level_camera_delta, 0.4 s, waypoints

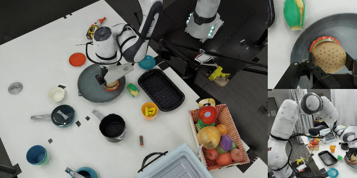R -117 971 612, 0 100 1, -80 0 -60, 67. Camera 1023, 0 86 50, 100 0 0

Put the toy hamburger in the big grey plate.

R500500500500501500465
